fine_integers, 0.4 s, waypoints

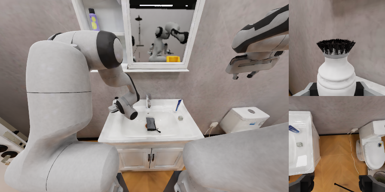R 366 -558 429, 9 -17 -98, -9 -98 16, 60. L 554 257 107, 77 62 -17, 63 -78 -1, 41. Camera -98 25 612, 83 -3 -55, -3 -100 0
36585,-55794,42932,29700,-1199,1482,5970,55367,25732,10653,-20058,-6937,-16733,4102

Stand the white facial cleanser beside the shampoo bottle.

36604,-55786,42927,29709,-1199,1489,5970,53576,25667,13126,-19962,-6834,-16415,3443
